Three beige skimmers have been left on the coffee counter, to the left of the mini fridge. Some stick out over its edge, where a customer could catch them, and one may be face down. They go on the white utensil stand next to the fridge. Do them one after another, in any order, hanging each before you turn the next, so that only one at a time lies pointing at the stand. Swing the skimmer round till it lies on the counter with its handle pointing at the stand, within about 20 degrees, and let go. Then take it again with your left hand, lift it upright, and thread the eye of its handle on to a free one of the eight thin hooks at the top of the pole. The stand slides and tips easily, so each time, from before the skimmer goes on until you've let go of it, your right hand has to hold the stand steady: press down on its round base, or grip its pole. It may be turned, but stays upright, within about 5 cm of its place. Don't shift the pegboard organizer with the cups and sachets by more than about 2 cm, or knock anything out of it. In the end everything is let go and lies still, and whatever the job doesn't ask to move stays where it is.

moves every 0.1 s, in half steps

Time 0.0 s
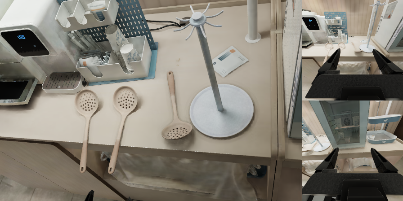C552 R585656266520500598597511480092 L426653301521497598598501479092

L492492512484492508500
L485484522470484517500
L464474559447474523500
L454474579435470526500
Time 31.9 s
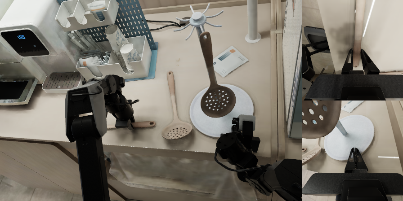C552 R501710365495546589595530490000 L414715382500600499509501600021

R520552481486500490500 L498498504
R520552481486500490500 L498498502
R520552481486500490500
R520554481486500490500
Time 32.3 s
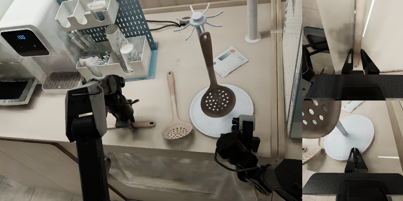C552 R501710365495546589595530490000 L414715382500600499509501600021

R520552481486500490500
R520552481486500490500
R520552481486500490500 L498498500500500500527
R520552481486500490500 L498498500500500500527
R520552481486500490500 L500498500500500498522
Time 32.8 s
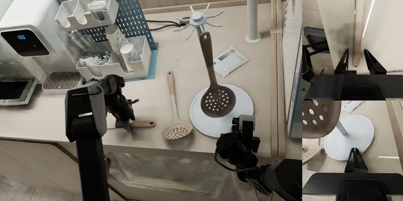C552 R501710365495546589595530490000 L414715382499600500509501600044

R520552481486500490500 L502500500500500498506
R520552481486500490500
R520552481486500490500
R520552481486500490500
R520552481486500490500 L502480500
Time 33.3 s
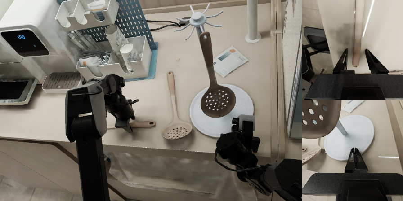C552 R501710365495546589595530490000 L414714382500600499509501600047

R520552481486500490500 L500462500
R520552481486500490500 L500446502500518502500
R520552481486500490500 L502440504500536502500
R520552481486500490500 L502462504500566502500
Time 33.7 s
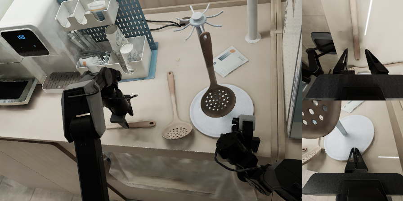C552 R501710365495546589595530490000 L414706382499600499529501596047

R520552481486500490500 L502486502498590504500
R520554481486500490500 L504498500496598506500
R520552481486500490500 L506502498494600506500
R520552481486500490500 L506502500494600506500
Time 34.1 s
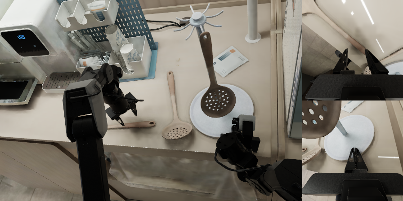C552 R501710365495546589595530490000 L414704382495600498585505552047

R520552481486500490500 L506502500494598506500
R520554481486500490500 L506502498492598506500
R520552481486500490500 L506502498490600506500
R520552481486500490500 L506500500490600506500
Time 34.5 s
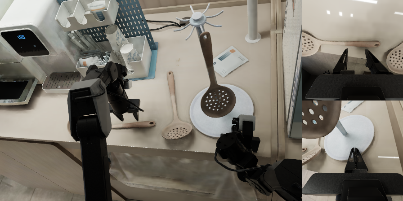C552 R501710365495546589595530490000 L415704382490600499598509480047

R520552481486500490500 L506500500490598504500
R520552481486500490500 L506500498490598504500
R520552481486500490500 L504502498488598506500
R520552481486500490500 L504504498488600506500
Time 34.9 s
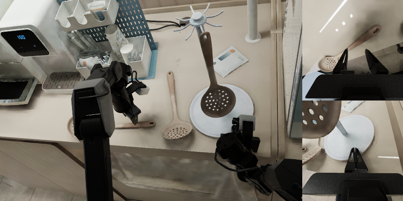C552 R501710365495546589595530490000 L416704382486599499558508419047

R520552481486500490500 L504504500488600506500
R520552481486500490500 L502508498486598506500
R520552481486500490500 L502510498486598506500
R520552481486500490500 L502506500492556504500
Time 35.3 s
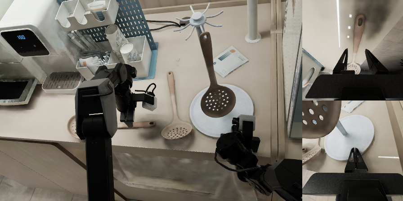C552 R501710365495546589595530490000 L416706382483599501494500400047

R520552481486500490500 L502502498498514502500
R520552481486500490500
R520552481486500490500
R520552481486500490500
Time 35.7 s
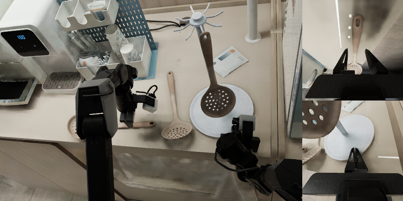C552 R501710365495546589595530490000 L416706382483599501491499400047

R520552481486500490500
R520552481486500490500
R520552481486500490500
R520552481486500490500 L502510500
R520552481486500490500 L504522500
R520552481486500490500 L504536498498498500500
R520552481486500490500 L502544496
